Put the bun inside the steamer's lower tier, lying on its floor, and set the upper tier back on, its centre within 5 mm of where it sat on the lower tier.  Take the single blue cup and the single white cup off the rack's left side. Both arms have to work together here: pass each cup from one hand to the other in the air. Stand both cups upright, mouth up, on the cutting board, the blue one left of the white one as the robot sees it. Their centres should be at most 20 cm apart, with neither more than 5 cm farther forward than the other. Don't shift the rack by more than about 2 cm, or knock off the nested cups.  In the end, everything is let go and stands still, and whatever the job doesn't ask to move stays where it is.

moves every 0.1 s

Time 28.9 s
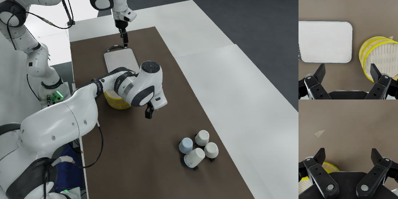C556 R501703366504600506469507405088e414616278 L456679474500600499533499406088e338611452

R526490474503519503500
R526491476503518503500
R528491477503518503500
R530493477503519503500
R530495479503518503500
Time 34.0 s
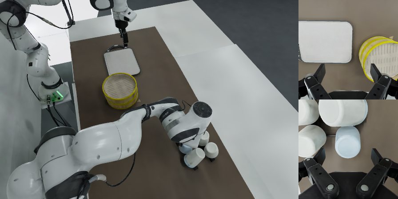C556 R547720330505600503409506459088e436629279 L456679474500600499533499406088e338611452

hold
hold
hold
hold
R500508500
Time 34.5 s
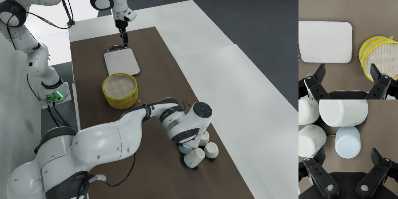C556 R547721330505600503409506458088e436629279 L456679474500600499533499406088e338611452

R501517501
R501526501
R502532502
R504532503
R504529503
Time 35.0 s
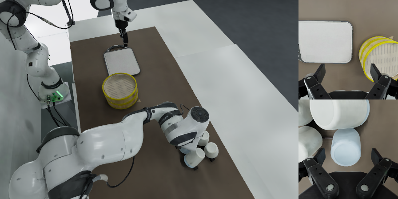C556 R546729329505600504409506459088e437630280 L456679474500600499533499406088e338611452

R504519503500500500460
R504511503500500500460
R503504503500500500460
R503501503500500500460
R502501503500500500460
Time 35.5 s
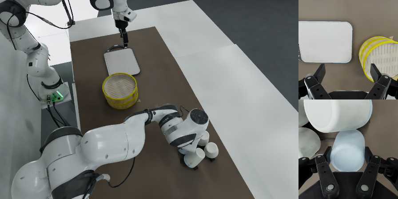C556 R547733329505600504409506459065e439631280 L456679474500600499533499406088e338611452

R502501503500500500460
R502501503500500500460
R502501503
R502501503
R502501503
R502501502
R502489502 L502500496496500499500
R502477502 L505500492493500497500
R502463502 L507500489489500496500
R499452501 L508500490486500494500
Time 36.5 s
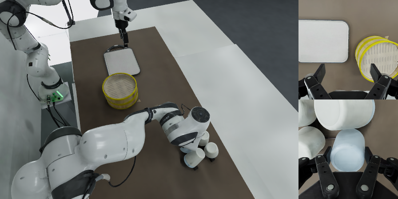C556 R549728330506600504409508459065e438631280 L457679471501600493534493406088e338611452

R496447499 L508501493485500493500
R494444498 L508501495485501492500
R493445498 L508502495485501492500
R494446498 L508504494485501492500
R494460497 L506504495489501493500
